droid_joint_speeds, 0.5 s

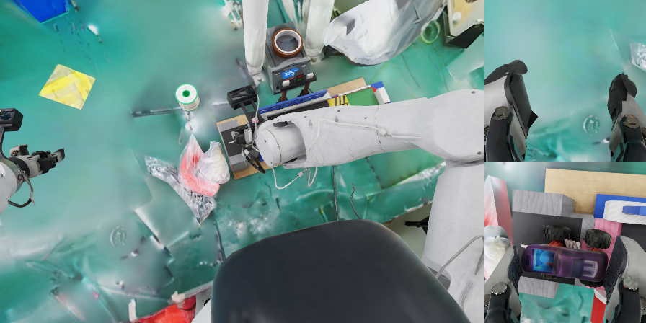R joints 27 -68 -45 -103 65 37 -2, 469 -59 160, 47 21 -86, 17 -97 -14, 78. L joints -57 -18 62 -98 -15 5 -43, 488 421 283, 49 -9 -87, -17 -99 1, 66. Camera 193 25 1044, 21 -5 -98, -25 -97 0

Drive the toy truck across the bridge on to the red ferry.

[0.09, 0.29, -0.18, -0.08, -0.21, -0.30, 0.10, 0.40, 0.00, 0.00, 0.00, 0.00, 0.00, 0.00, 0.00, 0.45]
